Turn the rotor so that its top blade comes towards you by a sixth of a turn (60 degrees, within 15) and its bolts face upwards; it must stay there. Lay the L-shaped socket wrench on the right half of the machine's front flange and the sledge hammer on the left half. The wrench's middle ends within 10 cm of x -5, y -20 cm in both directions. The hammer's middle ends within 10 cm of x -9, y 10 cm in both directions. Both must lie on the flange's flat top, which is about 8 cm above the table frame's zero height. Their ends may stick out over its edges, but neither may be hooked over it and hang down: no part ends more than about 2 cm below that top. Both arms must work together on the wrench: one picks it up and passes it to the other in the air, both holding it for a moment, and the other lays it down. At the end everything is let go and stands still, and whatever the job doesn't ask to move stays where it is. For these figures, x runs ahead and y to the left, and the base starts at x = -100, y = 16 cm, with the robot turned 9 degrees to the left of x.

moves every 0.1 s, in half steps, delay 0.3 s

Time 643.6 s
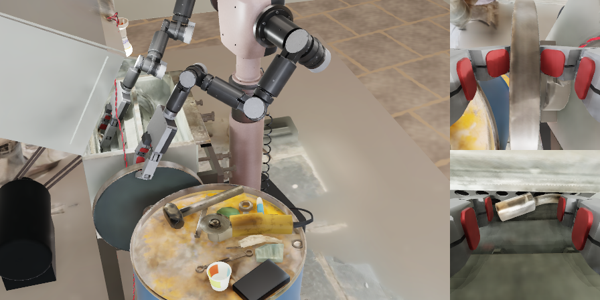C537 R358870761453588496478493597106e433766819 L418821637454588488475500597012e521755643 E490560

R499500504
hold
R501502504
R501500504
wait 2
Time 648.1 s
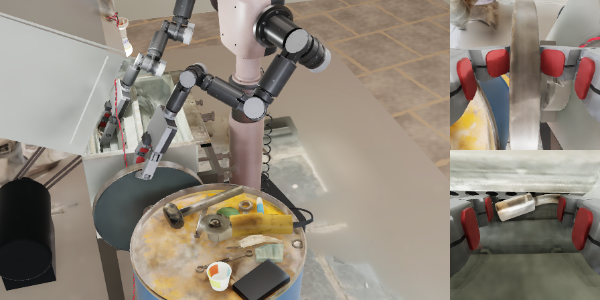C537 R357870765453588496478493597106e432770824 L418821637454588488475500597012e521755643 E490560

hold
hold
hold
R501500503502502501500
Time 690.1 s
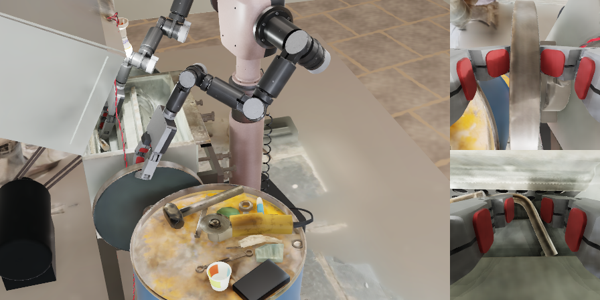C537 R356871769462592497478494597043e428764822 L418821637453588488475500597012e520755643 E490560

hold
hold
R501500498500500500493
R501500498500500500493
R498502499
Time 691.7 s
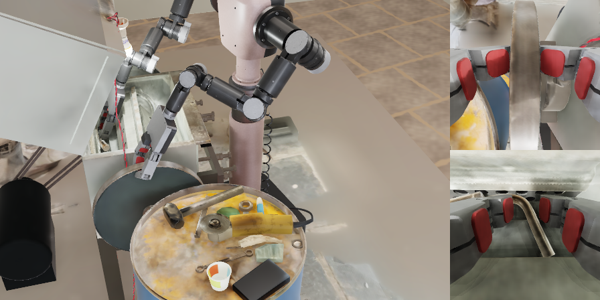C537 R356871769461592496478495597042e428767824 L418821637453588488475500597012e520755643 E490560

hold
hold
hold
hold
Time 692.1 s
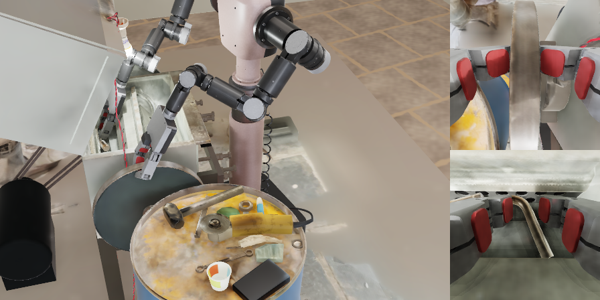C537 R356871769459591493477498597043e429770828 L418821637453588488475500597012e520755643 E490560

hold
hold
R501502498
R500504500
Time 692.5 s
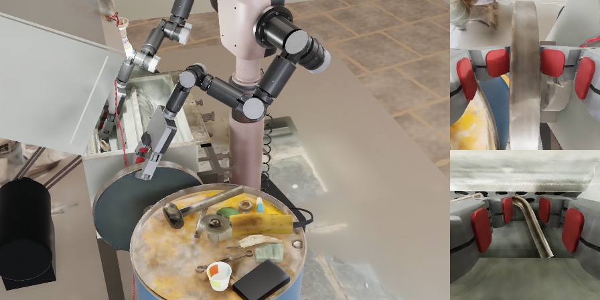C537 R356871769459591493477498597043e429771829 L418821637453588488475500597012e520755643 E490560

hold
hold
hold
hold
R501502498
R501504498
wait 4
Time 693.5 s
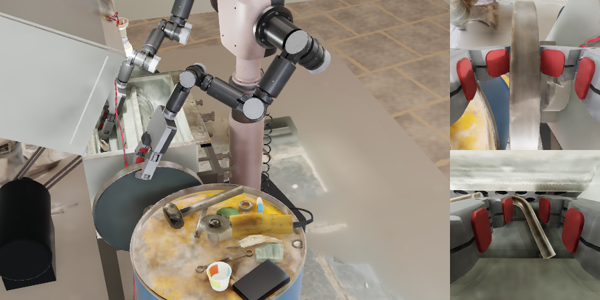C537 R356872769459591492477498597043e429771829 L418821637453588488475500597012e520755643 E490560

R501502498
R499504497
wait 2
R500500500
R502498501
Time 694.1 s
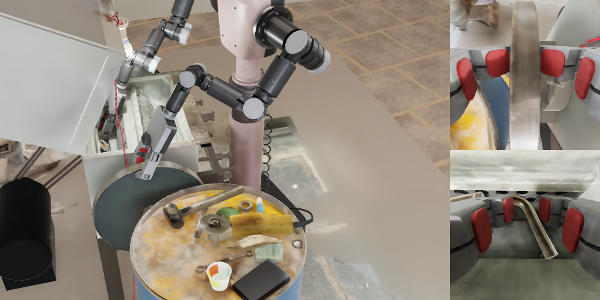C537 R356872769459591492477498597041e429771828 L418821637453588488475500597012e520755643 E490560

hold
hold
hold
hold
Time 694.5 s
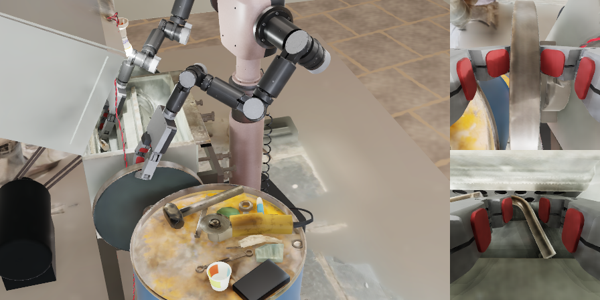C537 R356872769459591493477497597043e429771829 L418821637453588488475500597012e520755643 E490560

hold
hold
R501502498
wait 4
R497500497
R496500499502500501500
R496498499
R497498497502502501500
R497500497
hold
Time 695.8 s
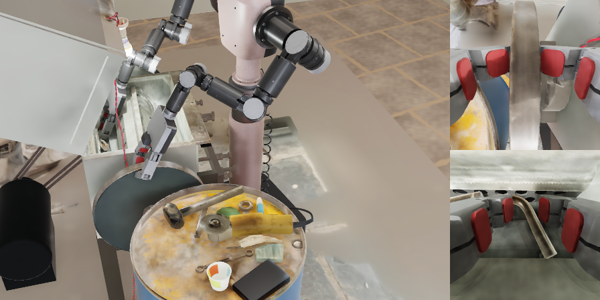C537 R356872769459591493477497597042e429770828 L418821637453588488475500597012e520755643 E490560

R497500501
hold
hold
hold
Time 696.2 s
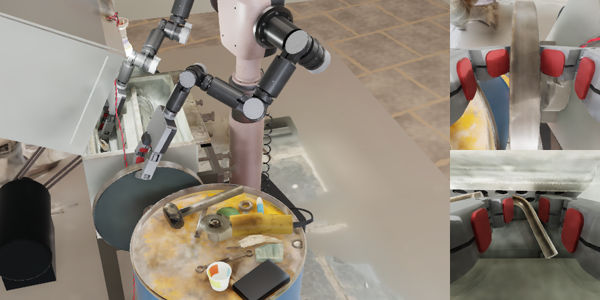C537 R356872769459591494477496597042e429769826 L418821637453588488475500597012e520755643 E490560

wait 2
R499502497
R498504499
hold
R499500502
hold
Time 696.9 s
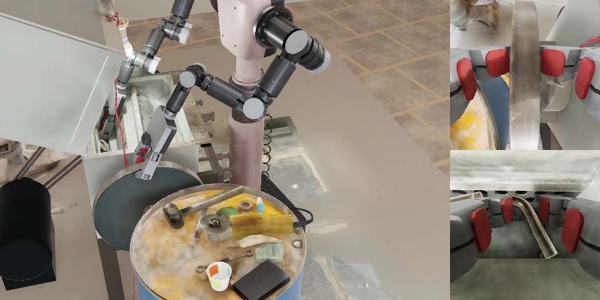C537 R356872769459591494477496597042e429769827 L418821637453588488475500597012e520755643 E490560

hold
hold
hold
hold
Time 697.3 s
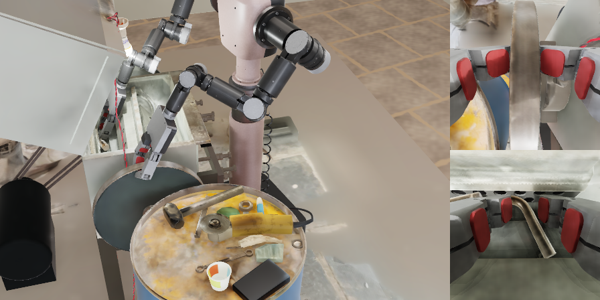C537 R356872769459591494478496597042e429770827 L418821637453588488475500597012e520755643 E490560

hold
R499502497
R499504497
hold
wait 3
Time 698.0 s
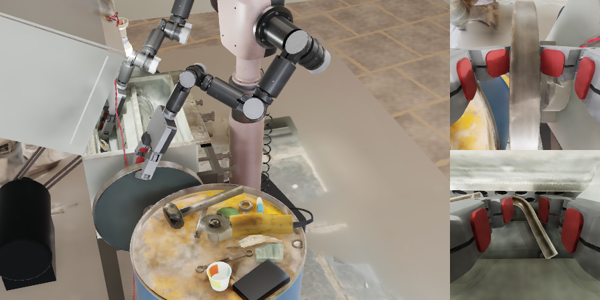C537 R356872769459591494478496597041e429769827 L418821637453588488475500597012e520755643 E490560

R501496498
R503490499
R503488499
R503490499
R503496499
hold
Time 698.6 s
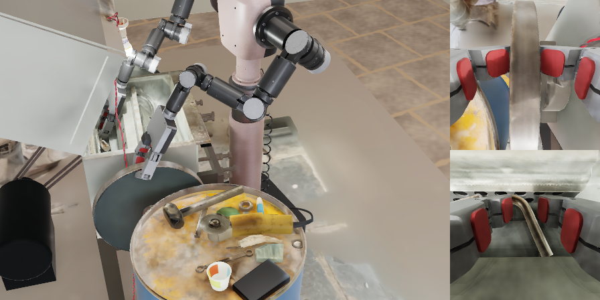C537 R356870769458591495478496598042e429770827 L418821637453588488475500597012e520755643 E490560

hold
hold
R499502497500498500488
R499502496500498500488
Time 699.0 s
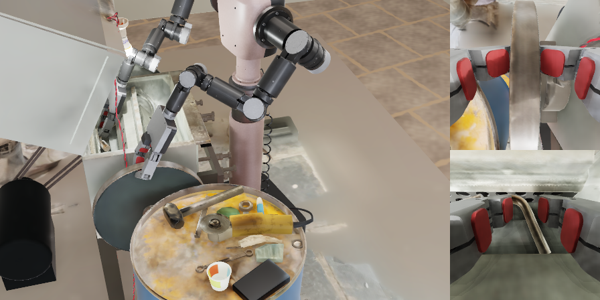C537 R356869769459591494478496598043e429770828 L418821637453588488475500597012e520755643 E490560

R499502496
R499504496499500502500
R499502496
hold
